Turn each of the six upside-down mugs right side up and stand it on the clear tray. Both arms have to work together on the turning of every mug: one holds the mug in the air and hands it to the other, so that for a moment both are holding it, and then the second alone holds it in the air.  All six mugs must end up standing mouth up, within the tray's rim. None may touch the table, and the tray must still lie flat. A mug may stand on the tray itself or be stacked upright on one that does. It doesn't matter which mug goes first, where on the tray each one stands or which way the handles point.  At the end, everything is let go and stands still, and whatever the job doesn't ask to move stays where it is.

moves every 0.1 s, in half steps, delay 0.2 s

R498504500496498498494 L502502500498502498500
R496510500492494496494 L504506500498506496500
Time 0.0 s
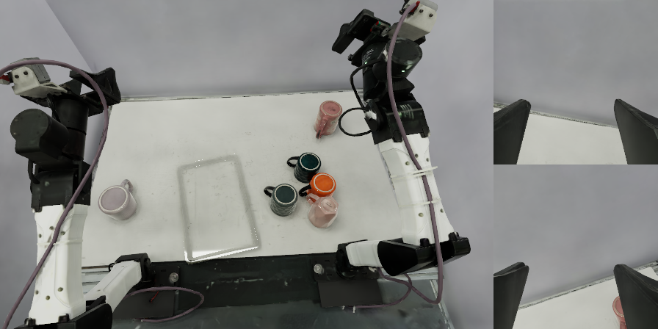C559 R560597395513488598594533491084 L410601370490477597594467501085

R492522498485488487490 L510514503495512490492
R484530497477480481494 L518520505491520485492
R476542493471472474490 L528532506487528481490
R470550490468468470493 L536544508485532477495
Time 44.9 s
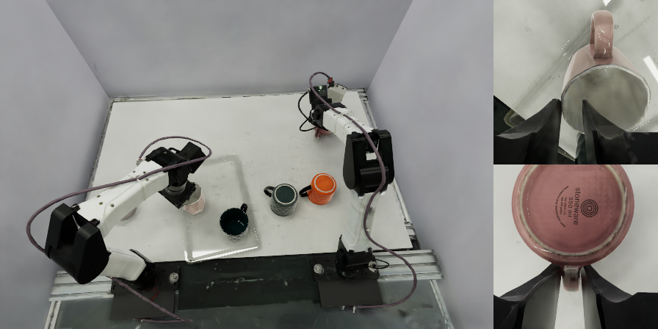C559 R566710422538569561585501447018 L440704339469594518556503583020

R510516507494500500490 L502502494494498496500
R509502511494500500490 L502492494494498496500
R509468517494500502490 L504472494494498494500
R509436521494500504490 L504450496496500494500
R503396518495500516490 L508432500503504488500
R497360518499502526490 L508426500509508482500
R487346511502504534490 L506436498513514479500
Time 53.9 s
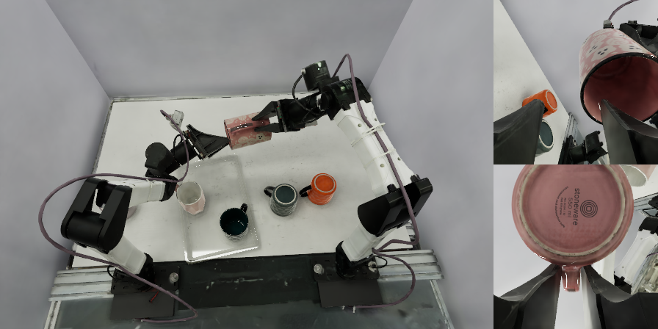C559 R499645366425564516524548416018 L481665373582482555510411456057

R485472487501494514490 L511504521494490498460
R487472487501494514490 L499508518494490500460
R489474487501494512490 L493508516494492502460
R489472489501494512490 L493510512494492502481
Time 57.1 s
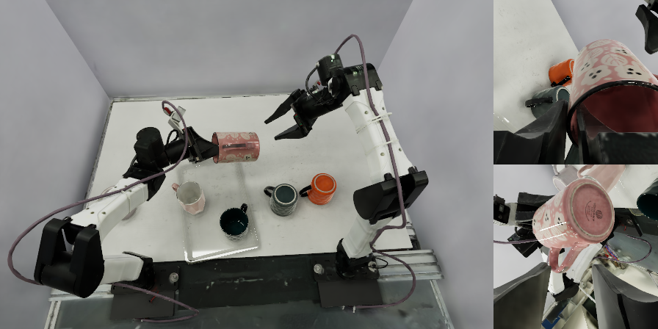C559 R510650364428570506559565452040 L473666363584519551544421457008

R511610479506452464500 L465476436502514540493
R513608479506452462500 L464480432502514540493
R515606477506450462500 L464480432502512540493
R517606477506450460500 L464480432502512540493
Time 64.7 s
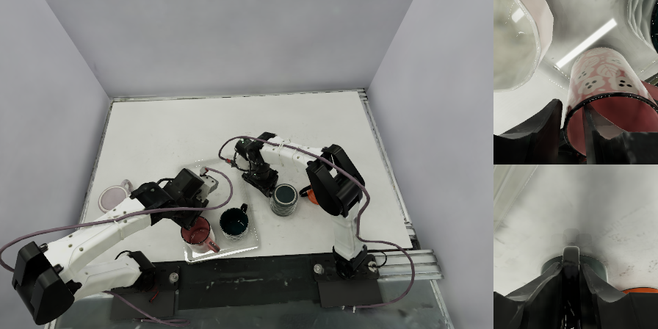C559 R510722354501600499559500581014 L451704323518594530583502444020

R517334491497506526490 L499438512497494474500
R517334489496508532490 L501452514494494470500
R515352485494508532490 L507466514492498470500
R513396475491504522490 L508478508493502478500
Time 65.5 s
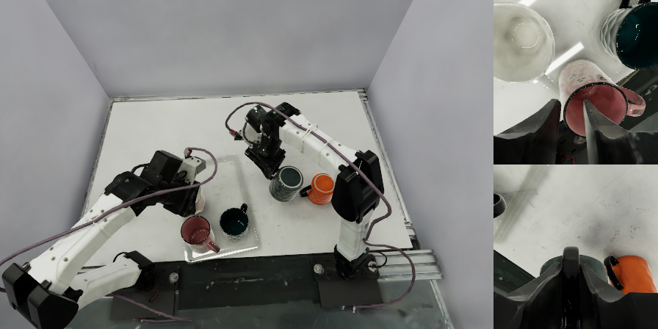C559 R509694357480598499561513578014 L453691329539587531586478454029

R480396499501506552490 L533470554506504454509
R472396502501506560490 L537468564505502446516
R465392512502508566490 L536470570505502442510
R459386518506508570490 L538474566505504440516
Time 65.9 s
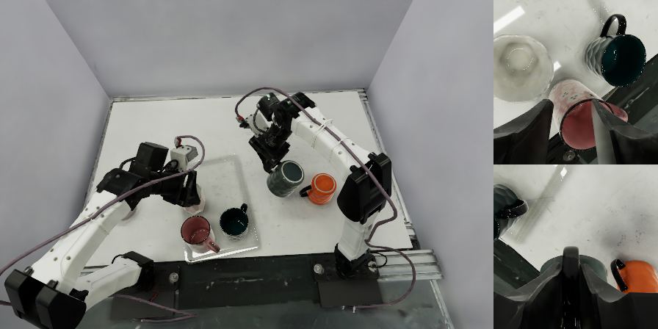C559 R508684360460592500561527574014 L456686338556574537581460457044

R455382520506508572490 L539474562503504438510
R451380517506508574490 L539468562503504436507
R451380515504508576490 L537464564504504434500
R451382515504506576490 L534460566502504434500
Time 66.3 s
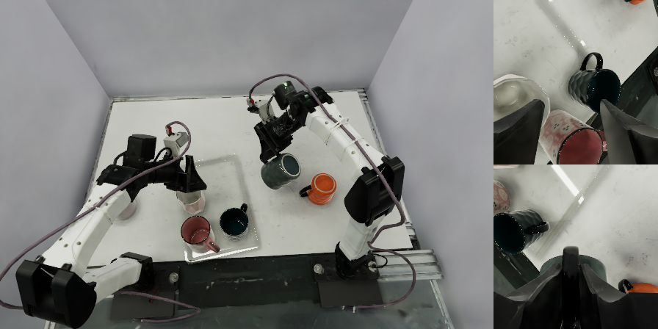C559 R504675366437578505556540572014 L460683348573556540568440459057

R453384513502506576490 L530456566499506436500
R453380515504504576490 L526450566497508438500
R455374516504502576490 L523448563495510440500
R457366516506500574490 L523448559493512442500
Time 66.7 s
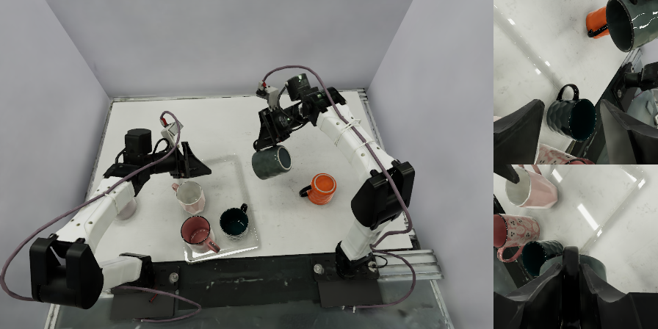C559 R500669370421561510549553569014 L463679357584536540551423462057

R459360516508498573490 L521450555491512445500
R470376504509496559490 L514460537494512460500
R476380499509494555490 L513462527494512464500
R482386495509492551490 L513464521494512468500
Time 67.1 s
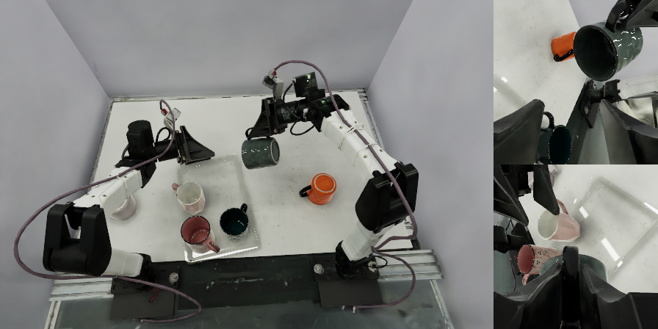C559 R495661376409539515538564566014 L467673367592516536528410467057

R486388493509492549490 L515468523494510472500
R493396490510492541490 L511480519493508478500
R497400486510492537490 L509478517495508480500
R499406484510492535490 L509476513497508482500
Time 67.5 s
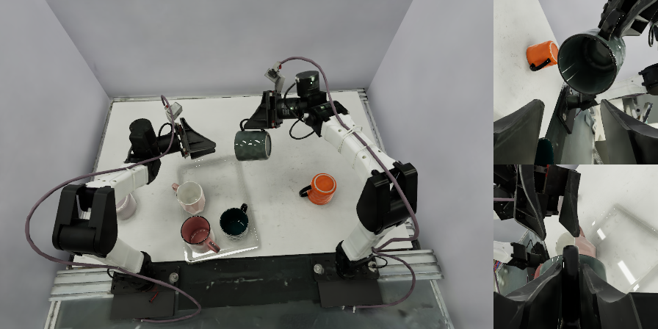C559 R492655379404523516528570565014 L469670370595503532513405472057

R501412484510492533490 L513478513497508482500
R503414484510494533490 L515480515497508482500
R505416482512494529490 L511480515501508486500
R507418482513494527490 L509480513501508488500
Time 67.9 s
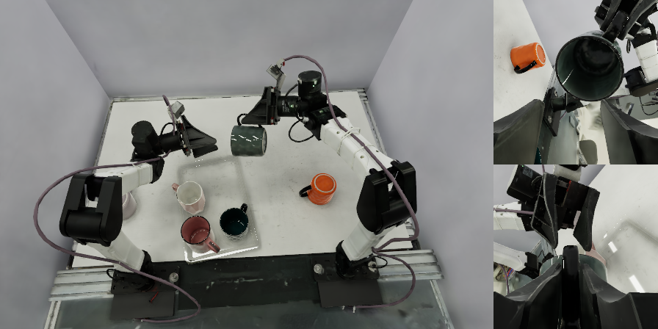C559 R490652380402513516521574565014 L471668372596497529504403477057

R507420482513494525490 L507480512499508490500
R509426482513494521490 L507484510500506492500
R509434480511494515490 L506492508500504496500
R511442481509494513490 L504498508
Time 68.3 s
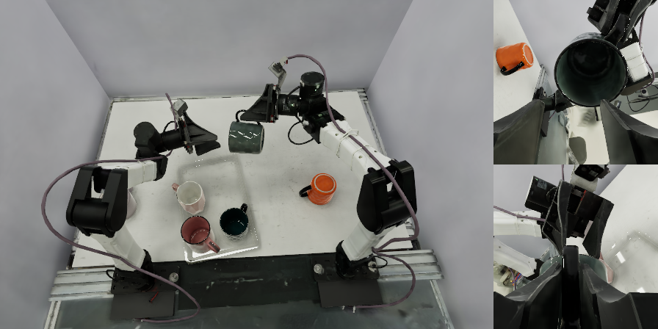C559 R490649380401506516515574566014 L472666372597493525498402479057

R511448483509496511490 L502500508
R511448483510496509490 L501500510
R511450485510496509490 L501500510
R511452483508496508490 L501500510
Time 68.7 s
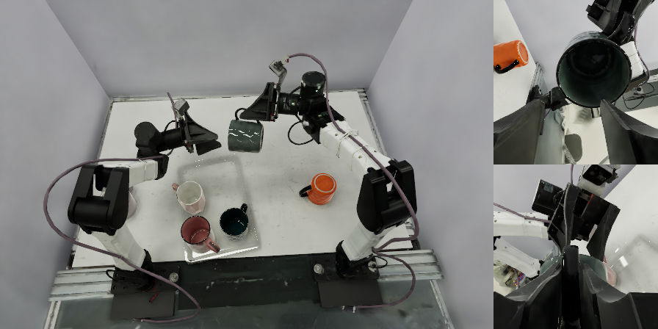C559 R490648380401505515514574566014 L472665372597492524497402480057

R511452485508496508490 L501500510
R513452485508498508490 L501500510
R513452485510498509490 L502502508
R513452485510498509490 L500504506
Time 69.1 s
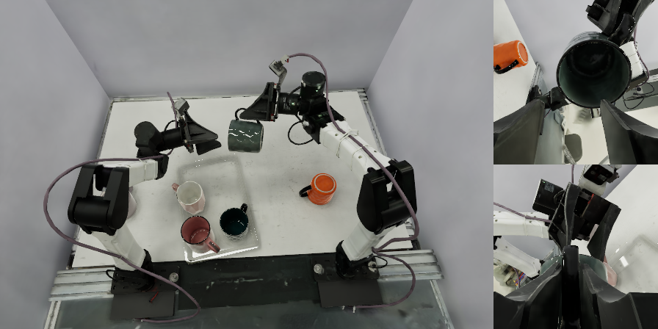C559 R490648380401505515513574566014 L472665372597492524497402479057

R511452485510498509490 L500506504
R511454485510498509490 L500504504
R511454485508498506490 L500502504
R511454485508498506490
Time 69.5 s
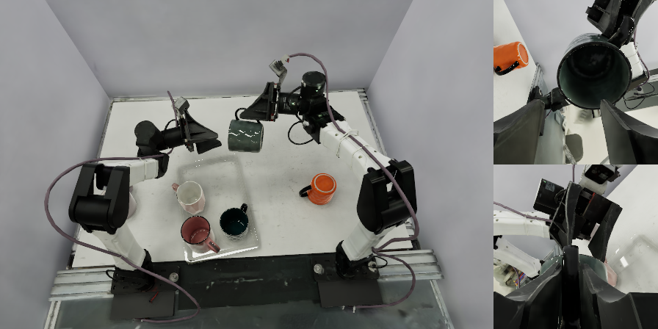C559 R490648380401505515513574566014 L472665373597492524497402479057

R511454485508498506490
R511454485508498506490
R511454485508498506490
R511454485508498506490
R511454485508498506490
R509458486508498506490
R505466490508498506490
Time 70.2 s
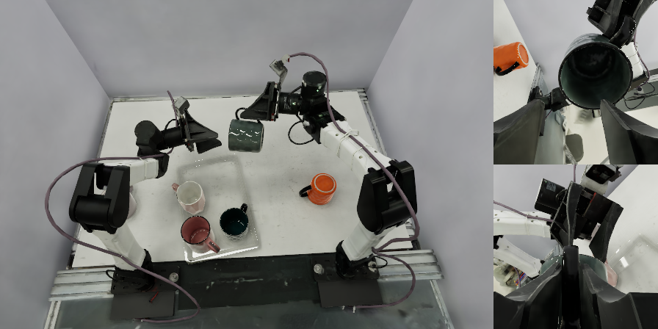C559 R490646380401504515513574566014 L472665373597492524497402479057

R500480496506498504490
R498494504
R500500506
R500500508
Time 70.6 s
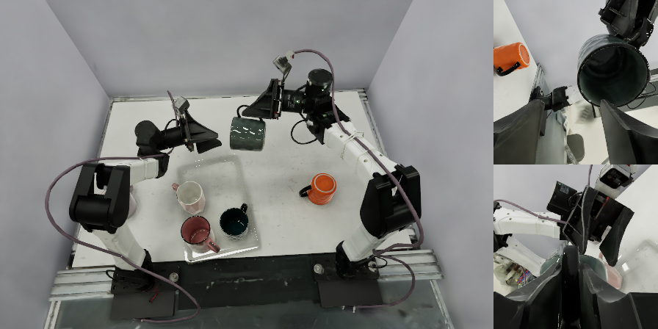C559 R491642377401501513510572568014 L472665373597492524497403478057

R498500508
R498500508
R498500508
R496500508 L506492502
R494500508 L514482505
R492500508 L538480500502498500500
R489500509 L562482497
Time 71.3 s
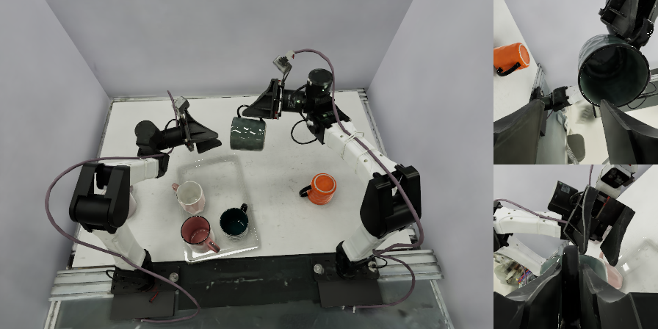C559 R491642377401501513510572568014 L472665373597492524497403477057

R489500511 L575490492
R489500511 L577492492
R487500513 L558490497500492502500
R485500513 L542490502500492502500
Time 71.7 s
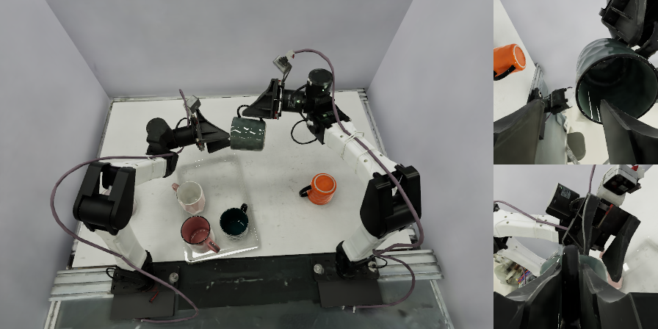C559 R491642377401501513510572569014 L485664371597492521497403477057

R485500513 L520490505500492502460
R485500513 L506488504502492500460
R485500511 L498486502502494500460
R485500511 L498488500502496500481
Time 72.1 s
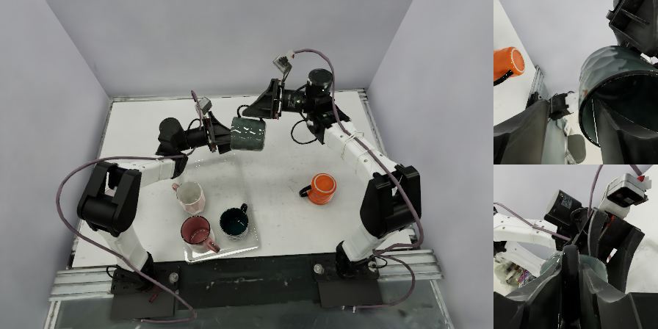C559 R491642377401501513510572568014 L489665372597493523499403477019

R485500511 L498492498500496500487
R485498509 L498498498498498500495
R485500509 L498498498498498500495
R485498509 L498498498498498500495
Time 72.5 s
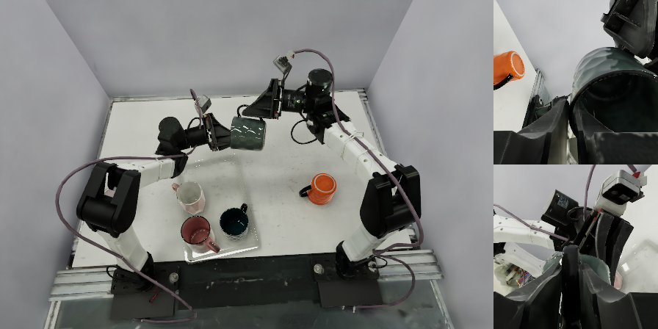C559 R491642378401501514510573568014 L489664372597492524498403475006

R485508511500502498490 L496490498500496498495
R485516511 L496482498
R485516511500502498519 L496482498
R485516511500502498519 L496484498
R485514511500502498518 L496484498
R485518511 L496478498504496496495
R487520511 L496476496506496494495
R487520511 L496474496506496494495
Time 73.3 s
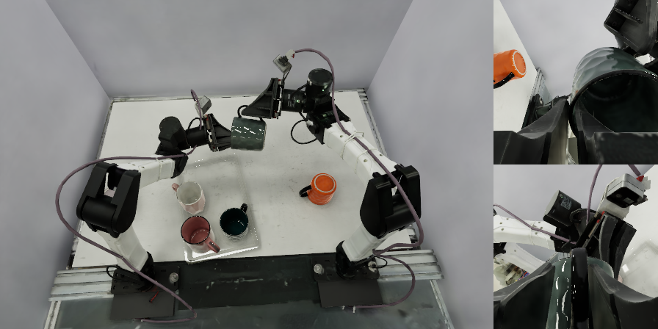C559 R491641378401501513510572569032 L489665372597494524500403477006

R487520511 L496474496506496494495
R499516514 L494474496506496494495
R511514515 L490474495506496494495
R533512518500504494505 L482476497506496496495
R555508519505506490505 L476476499506494498495
R571516514511504481506 L468480500506492508495
R576524502516500471500 L462482498505490516495
R561544485520494463505 L456482498507488526495
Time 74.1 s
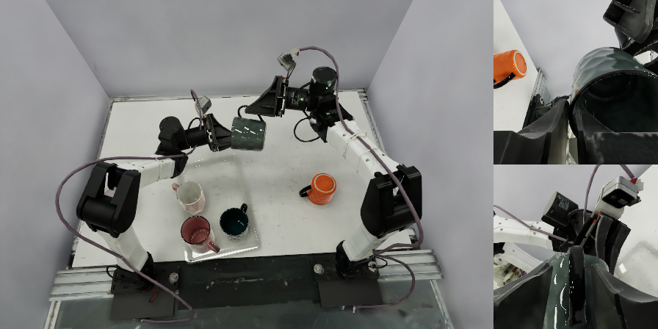C559 R498640381402503517515569571039 L488666373597497526503402478006

R550568473518490457500 L456478496508488532495
R540598462515486453500 L460480496510488537495
R540614458511482451500 L464484500508488538495
R540618456511480449500 L464490502506490540495
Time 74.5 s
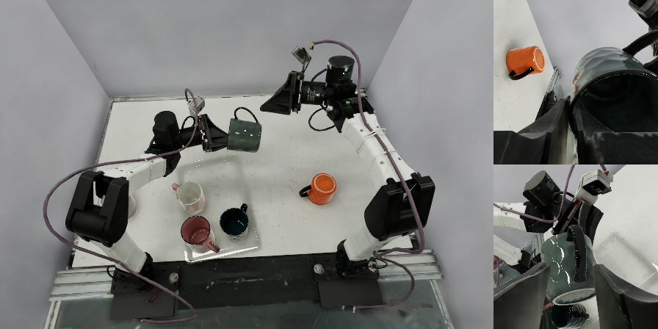C559 R505641379403515517523556580042 L483668374594511531518404479006

R542620458511478447500 L462496500504490542495
R546626462507478442500 L460496498502490542495
R548632463503476440500 L458492494502492544495
R552630459499474438500 L458486492502492544495
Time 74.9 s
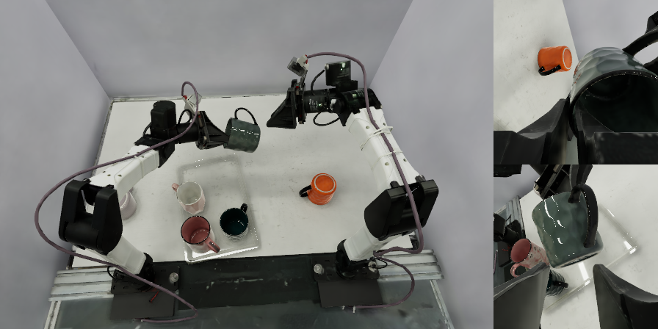C559 R510651374407535512526538589042 L479672376586534537543411483006

R555624455499472438500 L460480492504494544495
R555618451499470438500 L462482492502494546495
R553612447497470436500 L462490492500494546495
R551610447497468436500 L464496494497494548495
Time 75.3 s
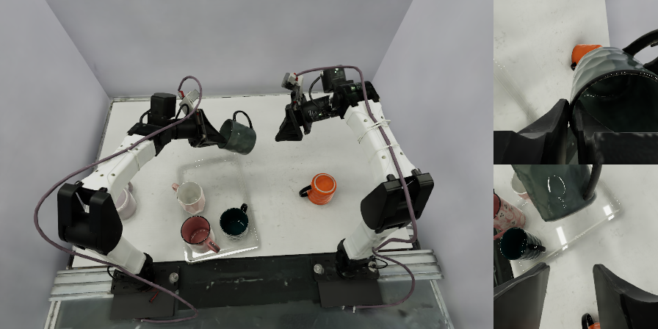C559 R517663371419558508527525593042 L472673378573555541565425486006

R553608447495468436500 L470506494493496548495
R557608447493466438500 L472512492491496550495
R561612443491466437500 L470510494491494548495
R563614439489466437500 L468516494493494548495
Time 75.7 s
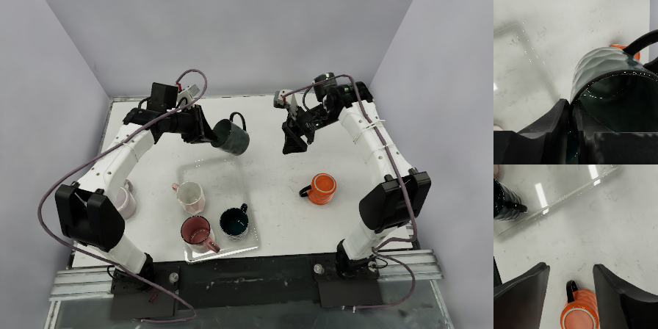C559 R521671367433574506522512597042 L468674378557571542581442489006

R565610437491464437500 L466522498493492548495
R565600437495462438500 L468544500495492548495
R567590440497462438500 L468562502495492548495
R553564453498470454500 L476546501498494532495
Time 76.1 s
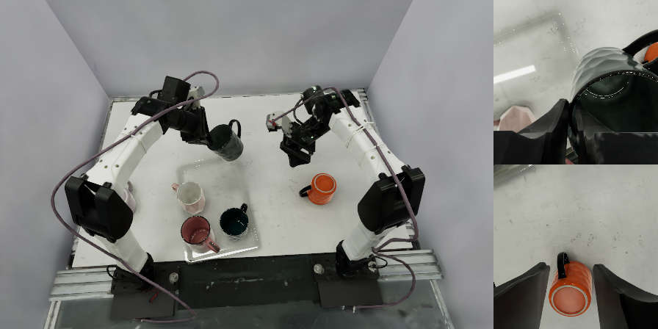C559 R527684362454589499511507599042 L464680378535585539593465494006

R550556461498472456500 L480550503500492530495
R546552466498474458500 L482552503500492528495
R544554462496476458500 L486558501498492528495
R540550462494476460500 L492558504499494524495
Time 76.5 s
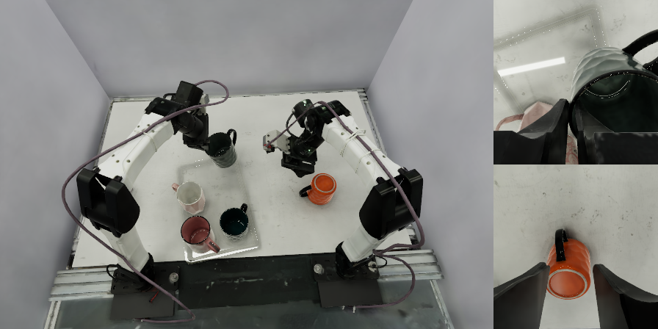C559 R532691359474596500500500600042 L459690378514591538599486496006

R540542466494480462500 L494550506501494518495
R538536468494482466500 L494538508503494512495
R534532468494484468500 L497526510506494508495
R532530466492484471500 L501520512506494506495
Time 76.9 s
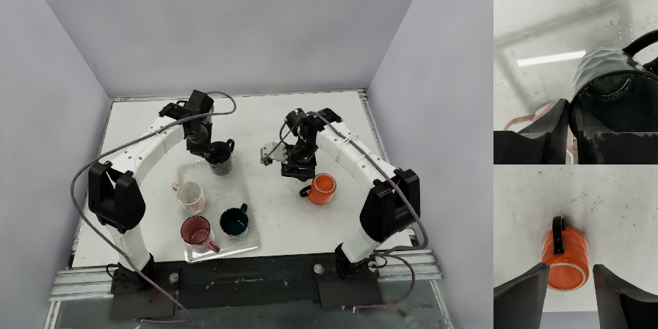C559 R535695357486599502494497600042 L458698377503594535600498497006

R530526468489486475500 L503516510506496504495
R530526468487488477500 L504518506
R530526468487488477500 L504520504
R528528465487486475500 L504520502
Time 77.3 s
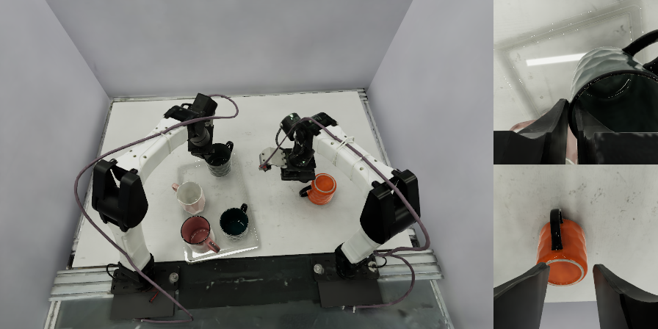C559 R536696357491599504492495600042 L457700378500593536600501497006

R526528463485486477500 L504518504504496498495
R526524465485488479500 L506510504
R526522467485490481500 L508504504
R526522467483490483500 L508502504
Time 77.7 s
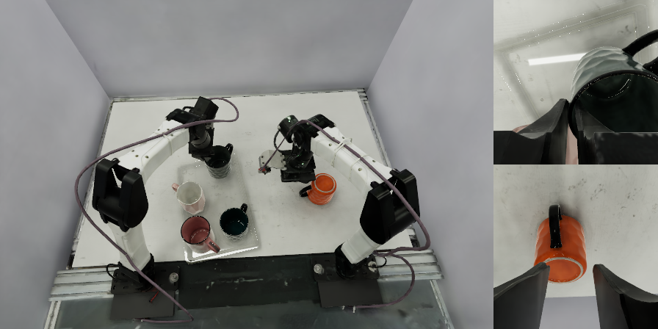C559 R536697357495600506490494599042 L457703378498593536600503498006

R524522465483490483500 L506502502
R522524465483490485500 L506502502
R522524465483490485500 L506504502
R522524465483490485500 L504504502
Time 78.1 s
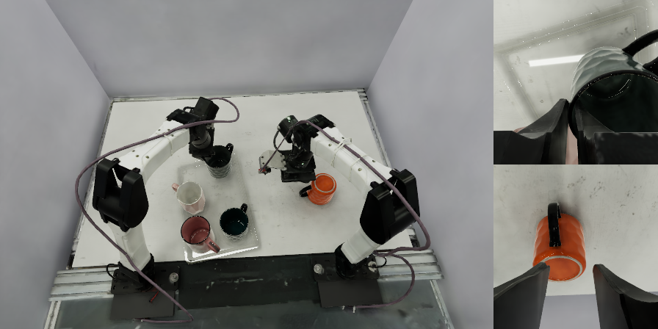C559 R536697357496600506489494599042 L457703378498593537600503497006

R522524465483490485500 L504504502
R522522463483490485500 L504504502
R522520467483492485500 L504504502
R517512475487494489500 L504504502
R515508481488496491500 L504502502
R513510481488498491500 L504504500
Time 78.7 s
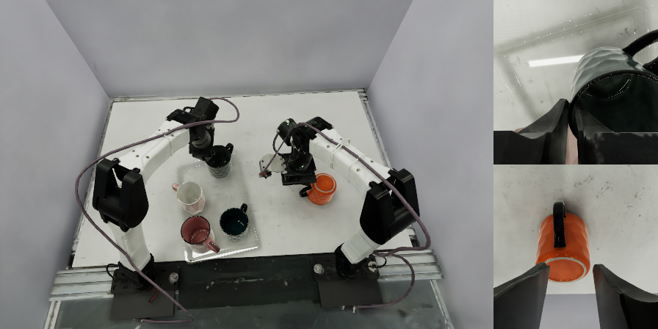C559 R537698356498600504487496599042 L457703378499593537600503497006

R513510481488498491500 L504502500
R513508481490498491500 L504500500
R513510481488498491500 L504498502
R513510481488498491500 L504498502
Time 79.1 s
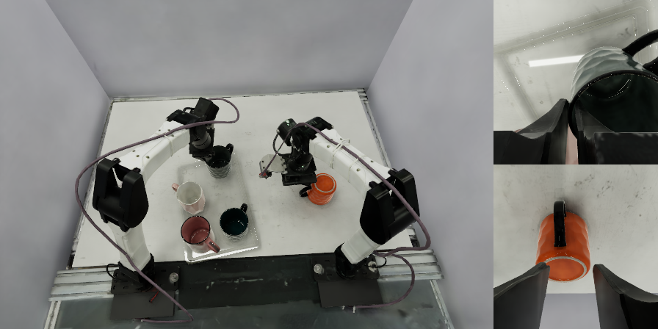C559 R537698356498600504486496599042 L457703378499593537600503497006

R513510481488498493500 L504498502
R513510481488498493500 L506498502
R513510481488498493500 L504498502
R513510481488498493500 L504498500
R511510481488498493500 L504498500
R511508483490498493500 L504498500
R509508488492500494500 L504498500
R506508492494500496500
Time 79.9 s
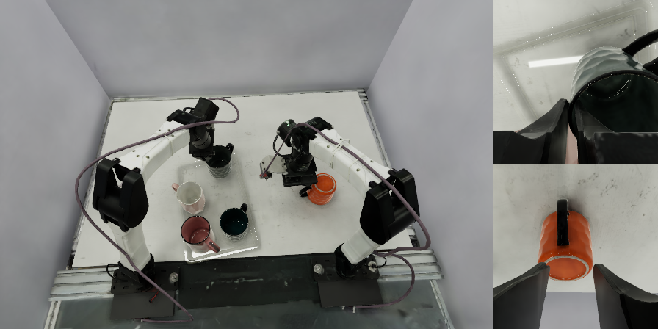C559 R538698354500600502486498599042 L457703379499593537600502497006

R504508492494500496500 L504498500
R504508492494500496500 L504498500
R505522488494498496500 L510504503500494498495
R503536482494498496500 L514508505500494498495
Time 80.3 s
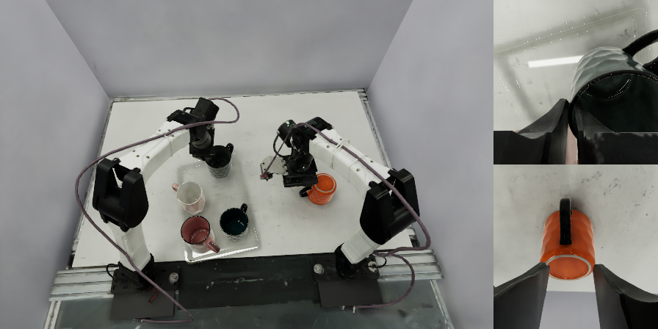C559 R538698354500600501486499599042 L457703379499593537600502498006

R503562484494498496500 L514520505500492500495
R496578494 L510528507500490500495
R496588506 L504532506500492500495
R495594514 L500536506500494500495
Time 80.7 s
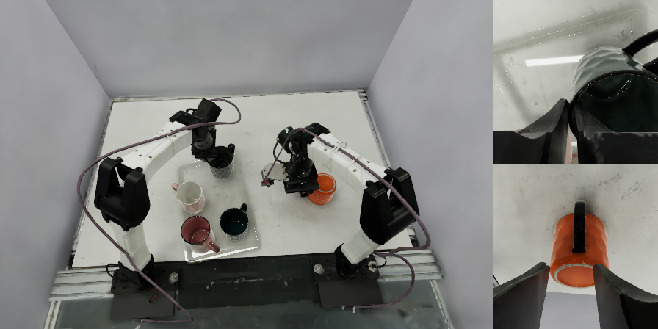C559 R540706350503600496485505599042 L459706379498593537600502501006

R497590518506498504500 L498534504
R501586518506498504500 L498532504
R503566518506498504500 L498524506
R501548520506500504500 L498518506
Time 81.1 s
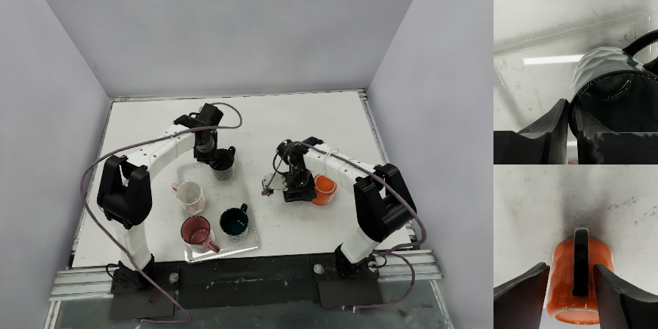C559 R541720348504600495483505598043 L459711378497593536600502503006

R497528522506502504460 L500510508502498500515
R497516518504502502460 L498506506502498500515
R499512510502502500472 L498506504502498500514
R502512506500502500488 L494506498
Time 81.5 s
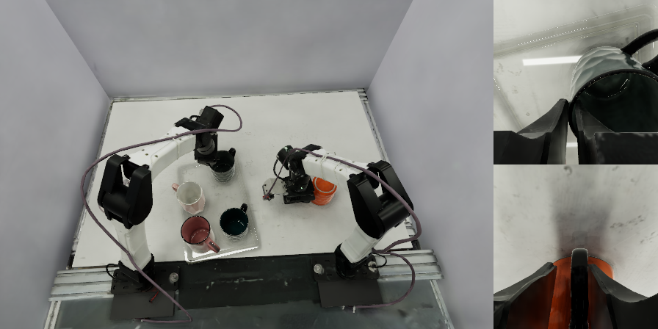C559 R541724350502600498483503598014 L460712380498593538600501503018

R502510506500502500487 L492508494
R502510506500502500487 L489510489494500506500
R502510506 L489510487494500506500
R502496506 L489500487494500506500
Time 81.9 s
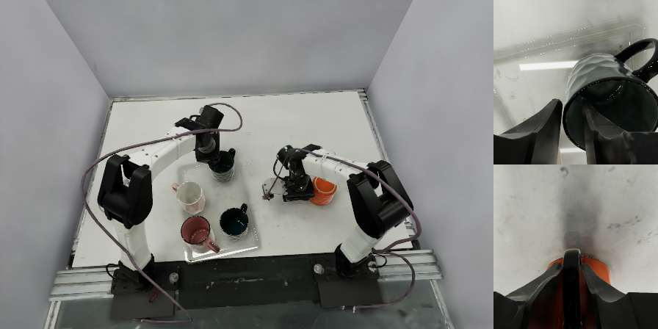C559 R541724350502600498483503598014 L461712381499592540600499504020

R504484506 L489490487494500506500
R504450508 L489470487494500504500
R503418510498502504490 L489450487496500502500
R499376516495506512490 L493428490499500490500
R495346518495508522490 L493416488499502480500
R491346510492510528490 L493418484502502470500
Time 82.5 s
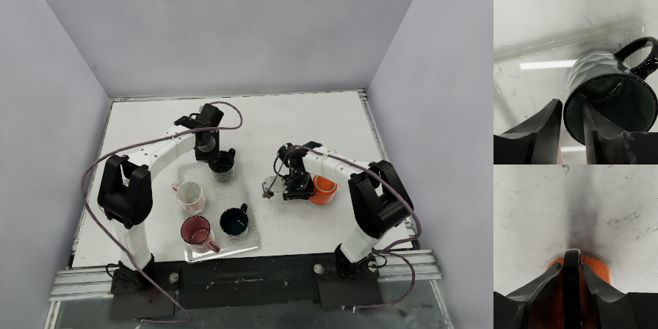C559 R540716353498600496484503599014 L461708381500592539600499504020

R488360497488510529490 L497420486504504464500
R485380485482510531490 L499432486504506462500
R487414479483506523490 L501460484502506472500
R477420487483508527490 L503478480500508468509
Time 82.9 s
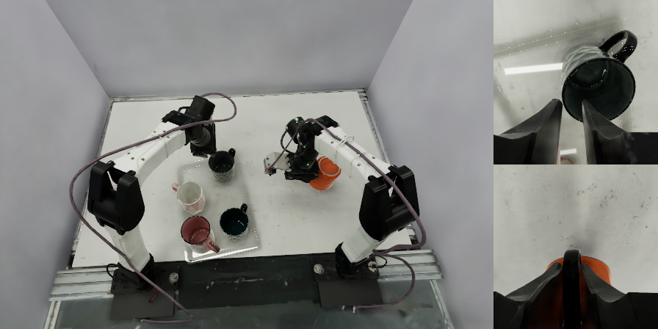C559 R538698357485599496489502599014 L461697381512589543599485503020

R466424492482510531490 L505482480500508464509
R462426500484510533490 L505480484502508464507
R450426507486514541490 L507462490508508456510
R440428507483518547490 L512452493513508449510
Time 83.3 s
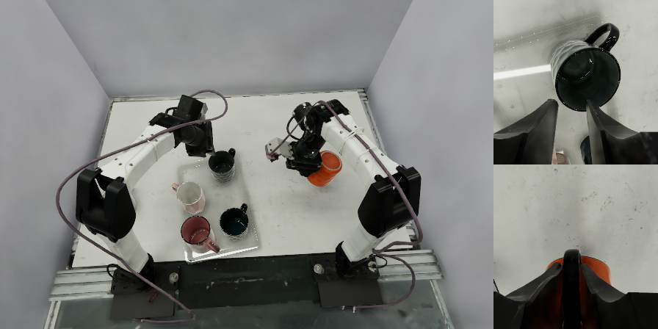C559 R534687358471595492493507600014 L461695379527586543595469502030

R427426508481520555490 L515452487513510443516
R419420514483522559490 L517448489513510439510
R413418513485524561490 L521444491515512437516
R407414513485524563490 L523442491518514435510
